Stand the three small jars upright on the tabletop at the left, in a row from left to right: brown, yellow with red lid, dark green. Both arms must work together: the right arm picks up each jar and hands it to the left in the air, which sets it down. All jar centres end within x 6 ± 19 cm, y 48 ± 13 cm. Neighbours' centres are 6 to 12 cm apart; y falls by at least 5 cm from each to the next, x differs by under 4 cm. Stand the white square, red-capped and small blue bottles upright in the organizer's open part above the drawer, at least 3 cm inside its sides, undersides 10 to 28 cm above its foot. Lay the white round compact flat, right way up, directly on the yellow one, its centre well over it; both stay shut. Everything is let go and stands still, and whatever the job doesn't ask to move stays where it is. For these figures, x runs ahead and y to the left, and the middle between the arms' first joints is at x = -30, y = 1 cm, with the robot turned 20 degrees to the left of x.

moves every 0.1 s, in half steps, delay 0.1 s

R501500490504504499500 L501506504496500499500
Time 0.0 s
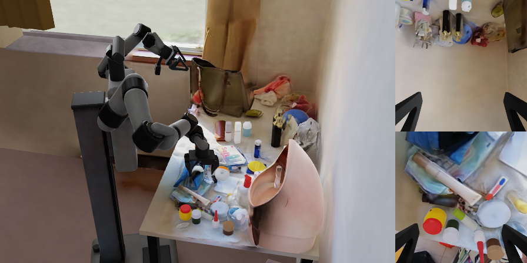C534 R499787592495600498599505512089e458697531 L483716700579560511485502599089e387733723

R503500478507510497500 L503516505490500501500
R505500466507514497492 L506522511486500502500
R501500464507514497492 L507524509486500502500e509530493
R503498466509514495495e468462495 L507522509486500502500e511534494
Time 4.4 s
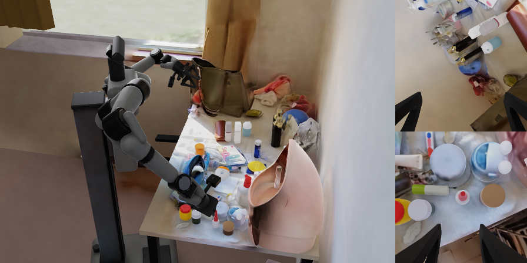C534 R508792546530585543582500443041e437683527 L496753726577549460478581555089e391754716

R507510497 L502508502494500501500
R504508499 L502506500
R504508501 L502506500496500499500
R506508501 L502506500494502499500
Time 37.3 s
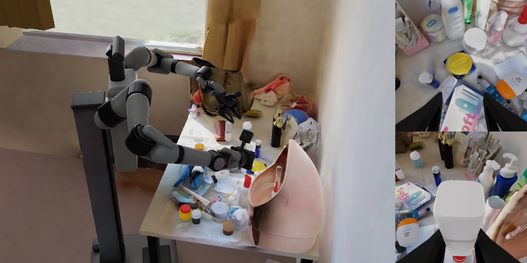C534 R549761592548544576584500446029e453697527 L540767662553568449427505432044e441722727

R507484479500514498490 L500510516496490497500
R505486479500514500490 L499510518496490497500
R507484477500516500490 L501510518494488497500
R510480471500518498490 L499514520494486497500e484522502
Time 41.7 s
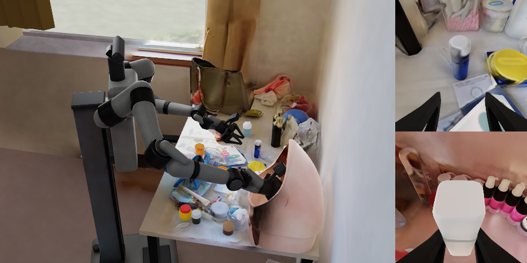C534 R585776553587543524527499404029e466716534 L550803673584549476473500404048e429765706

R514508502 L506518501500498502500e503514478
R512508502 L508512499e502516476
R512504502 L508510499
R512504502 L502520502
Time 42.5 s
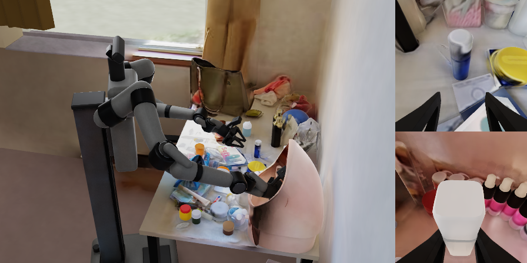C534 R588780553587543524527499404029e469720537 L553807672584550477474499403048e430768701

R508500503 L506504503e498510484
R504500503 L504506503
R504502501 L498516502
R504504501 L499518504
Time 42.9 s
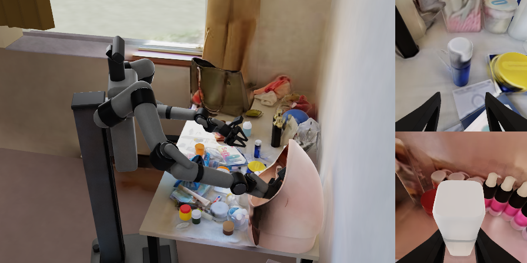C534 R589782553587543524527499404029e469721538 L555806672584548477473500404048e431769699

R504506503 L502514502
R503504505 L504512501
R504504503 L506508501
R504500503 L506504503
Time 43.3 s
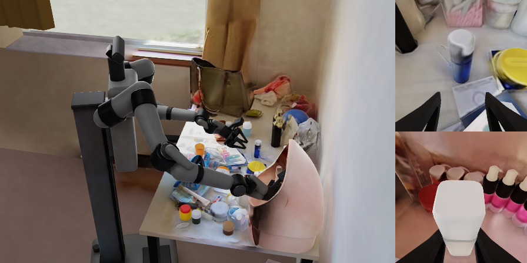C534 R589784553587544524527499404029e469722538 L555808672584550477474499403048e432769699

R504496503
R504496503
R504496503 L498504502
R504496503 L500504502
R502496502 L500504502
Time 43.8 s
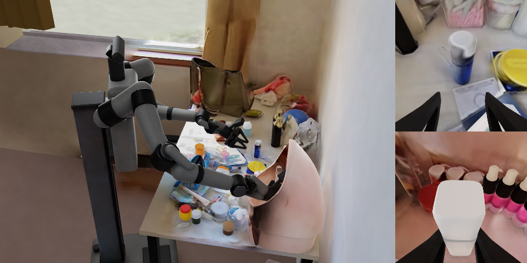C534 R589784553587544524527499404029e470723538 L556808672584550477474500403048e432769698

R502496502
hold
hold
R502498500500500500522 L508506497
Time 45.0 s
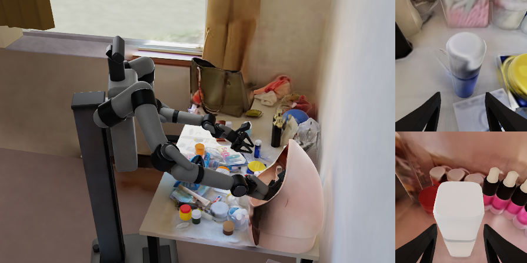C534 R589784553587543524527500404050e469722538 L563814671584550478474500403048e440768693

R484484496 L524510491
R481482491 L525514492
R484488486 L521508493
R483484489 L515502494
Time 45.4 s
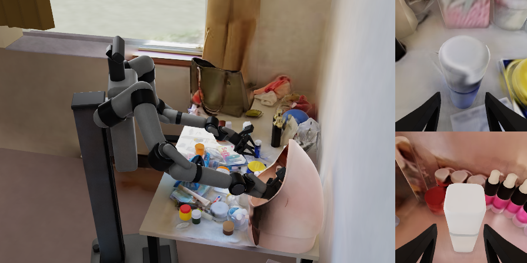C534 R587781553587543525528500404050e468720536 L567817669583550477474500403048e445767690

R481482491 L510502497
R479480489 L508502499
R480476487 L510502501
R479474489 L510500501
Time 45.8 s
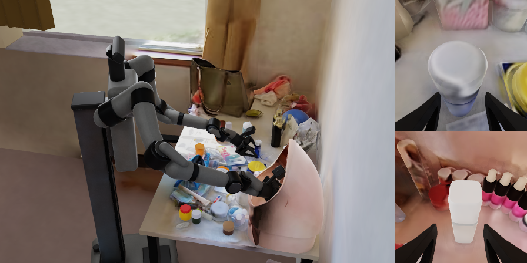C534 R583779553586544525528500404050e465717533 L569818668583550477474500404048e447767689

R483478489 L510500503
R483482493 L506498503500498500492
R478484501 L503498505500498500492
R475484504 L501498506502498500484
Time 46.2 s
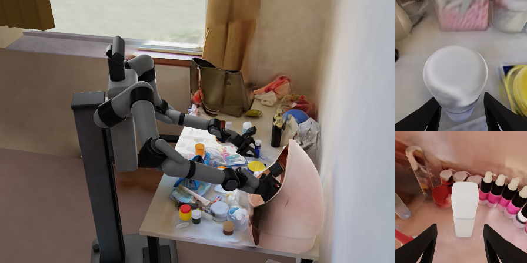C534 R579774552586543525528500404050e462712531 L570818667583550477473500404043e448766688

R475482502 L501498506502498500484
R478482499 L501498506500498500484
R478484501 L501500506500498500484
R477488505 L501500504500498500492
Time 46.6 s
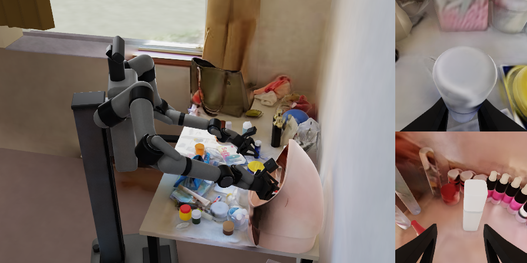C534 R574771554586543525528500404050e459707529 L570818667584550477473500404030e448766688

R475488506 L502498502500498500492
R475486508 L502498500500498500492
R479486505
R479486505
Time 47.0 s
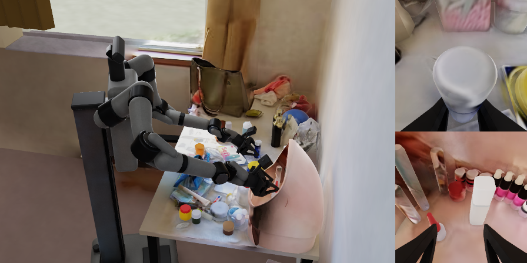C534 R570769557586543526528500404050e456704528 L570818668584550478474500403029e448766688

R477488507
R475488506
R475486506
R477488505
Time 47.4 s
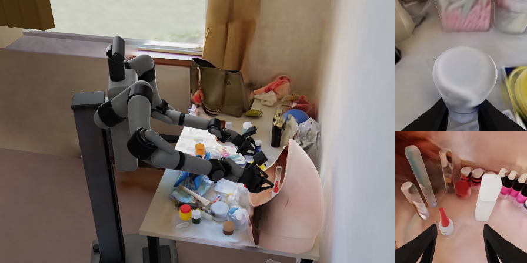C534 R566767559586543526528500404050e454701527 L570818668584550478474500403029e448766688

R479488507 L500494500
R477488507 L500490500
R476488509 L498488502
R477486507 L498484500
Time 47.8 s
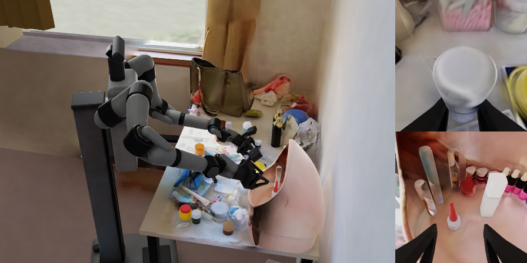C534 R561765562586543526528500404050e451697526 L570817668584550478475500403029e448766688

R479488507 L498488502
R480490509498498500500 L496486499
R480490509 L494476499
R480490511498496502500 L496468497
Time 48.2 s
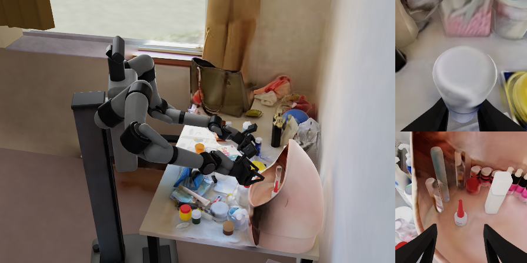C534 R556763564586544526529500404050e449694526 L571813668584550479475500403029e448766689

R480490513 L494474497500504500490
R480490513498496500500 L492478497
R484496510 L494482497
R486498510496494501500 L493478491500506500490e491502505
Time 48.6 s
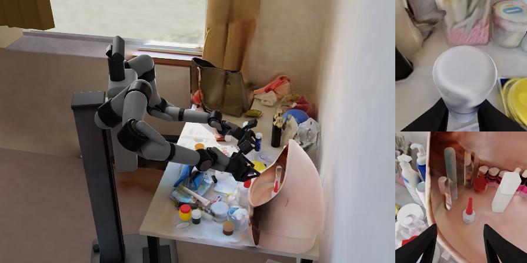C534 R553761567585544528532500405050e447692526 L570808669584550478475500403029e447766691

R487496518496490501500 L490476488500508500490e491502507
R484496526496486501500 L488476486500510500490
R482500526495486503500 L485486494500510502490
R485500522497490504500 L485490492500510502490
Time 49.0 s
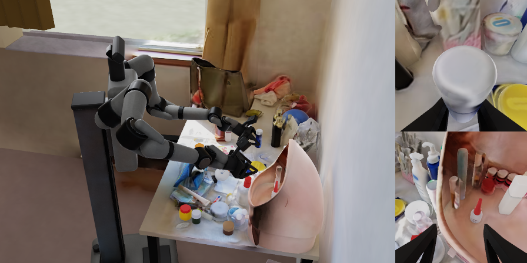C534 R551760571584544533537498407050e446691526 L570802667584549476472501404029e446765692

R489500523497488504500 L484488484500512502490
R492504527495482503500 L481494481500516502490
R494504529493480503500 L477496476498520502490
R494502529495482503500 L479494479498520500490
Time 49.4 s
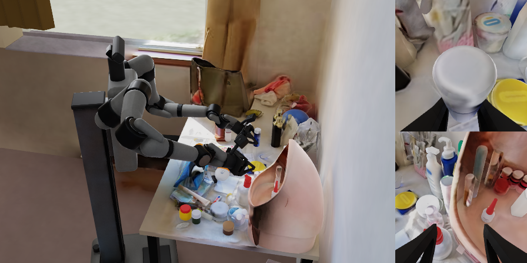C534 R548761576578548541547497412050e446690526 L567799666581550470464501407029e444765695

R499498522498488500500 L484492484500514500490
R499498522496488499500 L485492482500514500490
R498500528496484501500 L481492475498518500490
R497500532495480503500 L479494475498520500490
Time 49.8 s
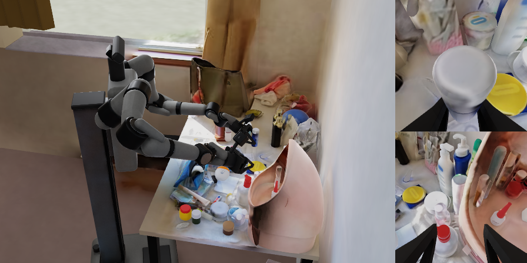C534 R547762581573550547556496417050e447690526 L565798663578550463456501410029e443763699

R497498532496480501500 L479494479500520500490
R499500518496488501500 L485494482500514500490
R499502518496488501500 L485490482498514498490
R498500524496484501500 L481492475498518500490
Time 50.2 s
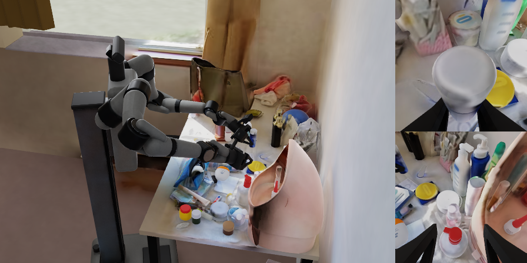C534 R546762587567552554565495424050e448691526 L562797661574551456448501414029e442762702

R498500530496482501500 L477494474498520500490
R498502528496482501500 L479492477498520500490
R501500518496488501500 L485492482498516500490
R501500518496488501500e511496508 L483494481498516500490
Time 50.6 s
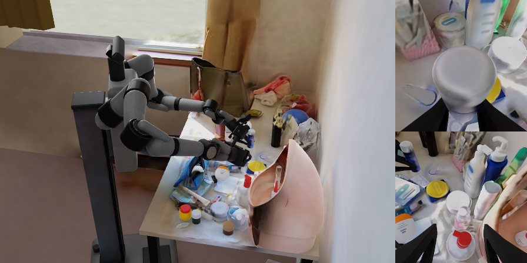C534 R545762593559554560574494433050e450692527 L559796658569551448440501420029e442760704

R500500524496484501500e513498510 L481492477498518498490
R497498532496480501500 L477492474498520500490
R499496532496480501500 L477492476500520500490
R501498518496488501500 L483492481500514500490
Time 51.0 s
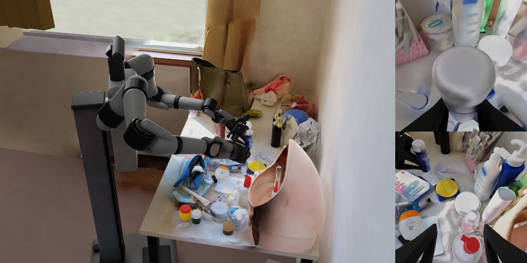C534 R544763598551556565581494442050e452693528 L556795655563551442432500427029e441759706

R502500516496488501500 L483492481498514500490
R498502524496484501500 L479494479498518500490
R498500530496482501500 L475494476498520500490
R498500530496482501500 L477492478500520500490
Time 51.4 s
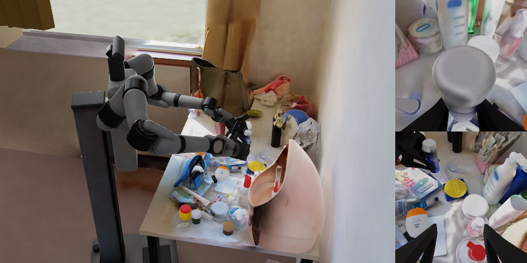C534 R543763602543558569587494451050e454694529 L554794653558551436426500433029e442757708

R501500518496488501500 L482494483500516500490
R501500518496488501500 L482492483500516498490
R499502522496484501500 L479494481500518500490
R498500530496482501500 L475496478500520500490
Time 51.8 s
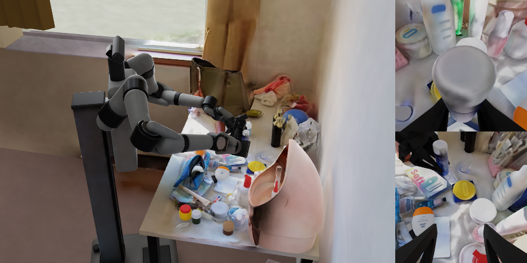C534 R542764607535561571592494460050e457696530 L551792650552550431420500440029e442755710

R498500530496482501500 L477492478500520498490e497498504
R501498520498488502500 L482496485500514498490
R501500518496488501500 L482498485500514500490
R499502522494486501500 L480498485500516500490
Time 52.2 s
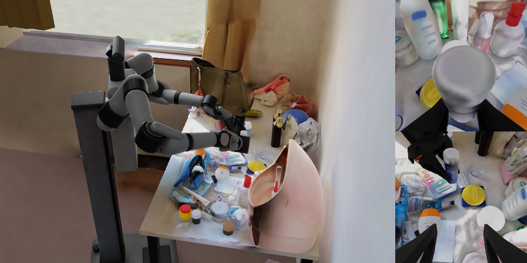C534 R541764613526562574595495471050e460698531 L548791646544550426414500449029e442754710

R498500530496482501500 L476498482500518500490
R499498532496482501500 L476496484500520500490
R501500518496488501500 L480502487502516500490
R501500520498488502500 L482500487502514500490
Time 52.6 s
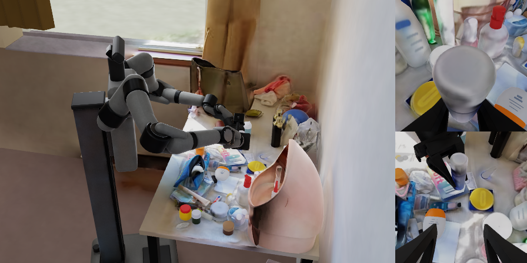C534 R539765618516565574598496482050e463700533 L545789643537549421409500458029e443753711

R501502520496486501500 L480500487502516500490
R498502524496484501500 L478502487502518500490
R498498524498486502500 L479502489502516500490
R501498520498488502500 L481504491502514502490
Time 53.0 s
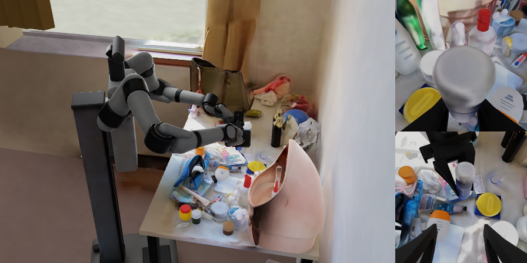C534 R538765622508566574600497492050e467701536 L543787641530549418406501466029e444752711

R502498512496492499500 L485506494502510502490
R502500512496492499500 L486506496502510500490
R503500510498492500500 L483504491500510500490
R502500512498492502500 L483504491500510502490
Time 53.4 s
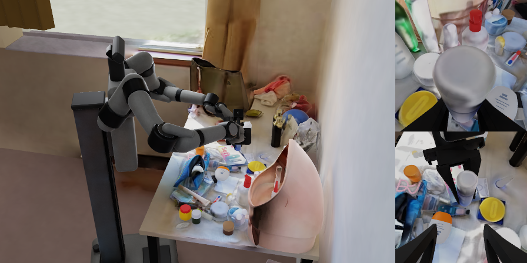C534 R538765625502568574600497499050e469702537 L541787639526550417404501471029e444751712

R500500512498492502500 L483504491500510502490
R502498512498492500500 L485504494502510500490
R503498510498494500500 L487504494502510500490
R503498510498494500500 L487506494502510500490
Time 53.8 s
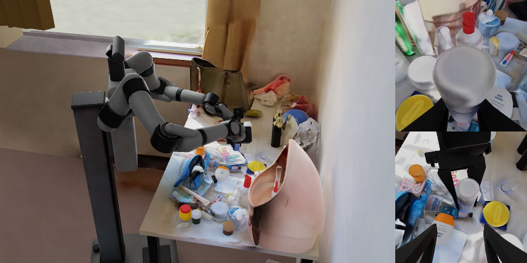C534 R537766628498568573600498504050e471703539 L540786638522549416403501475029e445750712

R503498510 L486506496500508500490
R503498508498496500500 L485506494500508502490
R503500507498494500500 L485506494500508502490
R503500505 L487506494502508502490
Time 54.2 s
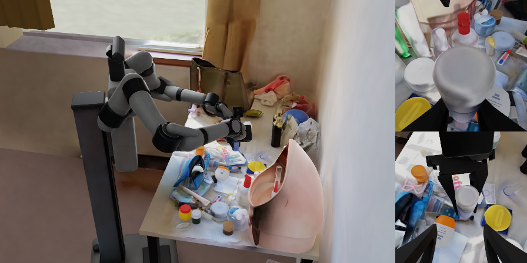C534 R537766630495569573600499508050e472704540 L539786638519550415402501478029e445750712

R503498507498496500500 L489504494502508500490
R503498508498496500500 L489504494502508500490
R503498510498494500500 L487504494500508500490
R503498508498494502500 L487506494500508502490
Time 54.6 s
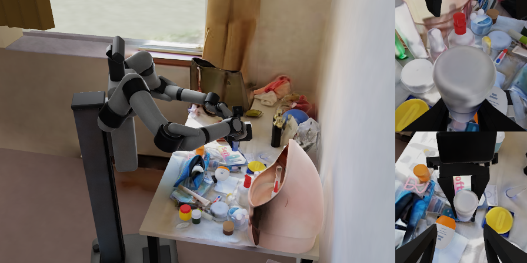C534 R537766631492569571599499512050e473705542 L538785637516550415402501482029e446749712

R503498508498494500500 L487506494500508502490
R503496505 L489506494
R504498501 L491504493
R504498499 L491504493
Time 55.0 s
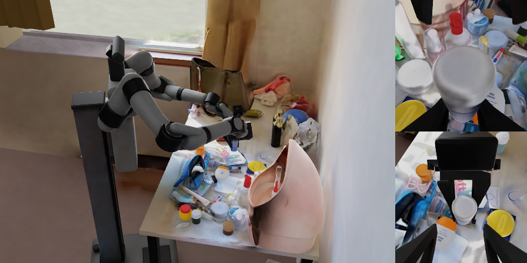C534 R536766633489570571599500516050e475705543 L537786637514550415401500484029e446749712

R504498499 L491504495
R504498499 L494504497
R504498499
hold
